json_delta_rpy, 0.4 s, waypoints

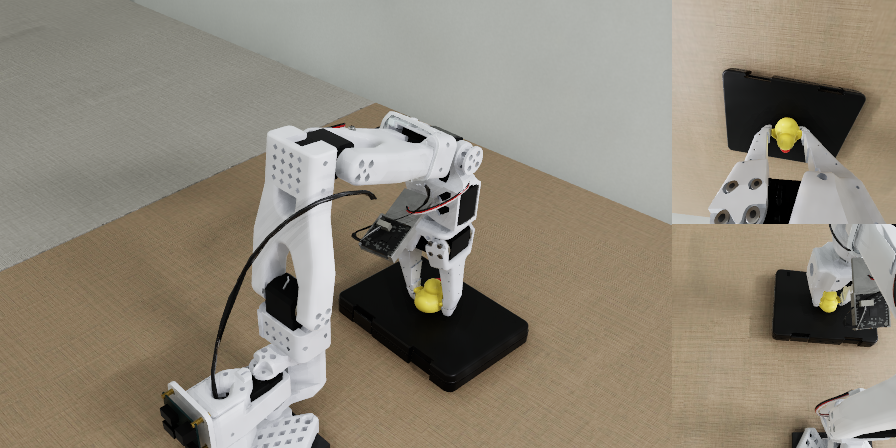R 195 0 38, -2 1 -100, -9 100 1, 30. Camera -273 -377 514, 56 61 -56, 73 -68 0

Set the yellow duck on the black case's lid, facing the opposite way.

{"arm": {"position": {"x": 0.3, "y": 0.0, "z": -2.0}, "grip": 0.14}}
